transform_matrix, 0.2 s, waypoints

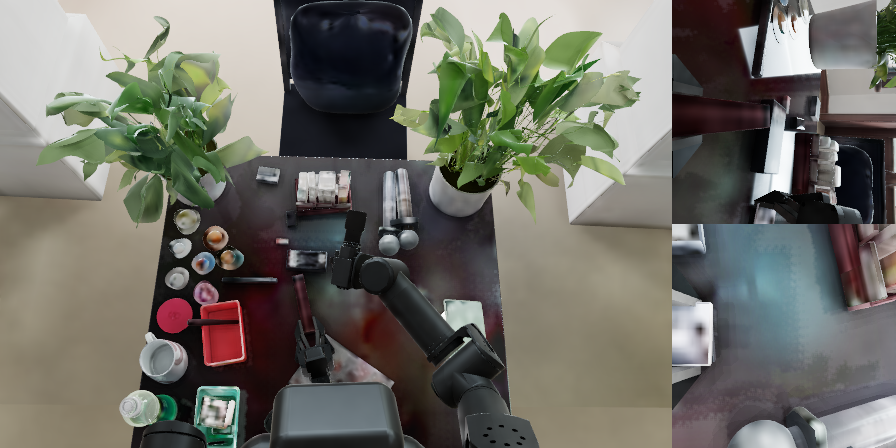R 485 -42 20, 33 -7 -94, -19 -98 0, 44. L 322 68 24, 92 23 -32, 25 -97 0, 29. Camera 68 -10 1328, 37 1 -93, 0 -100 -1
right matrix: 0.923 -0.191 0.333 0.485 -0.179 -0.982 -0.068 -0.042 0.339 0.004 -0.941 0.020; gripper: 0.044
left matrix: 0.308 0.245 0.919 0.322 0.075 -0.970 0.233 0.068 0.948 -0.002 -0.317 0.024; gripper: 0.029

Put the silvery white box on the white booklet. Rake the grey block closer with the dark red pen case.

right matrix: 0.924 -0.191 0.332 0.485 -0.179 -0.982 -0.067 -0.041 0.339 0.002 -0.941 0.020; gripper: 0.000
left matrix: 0.301 0.228 0.926 0.324 0.069 -0.974 0.218 0.065 0.951 -0.002 -0.309 0.025; gripper: 0.000
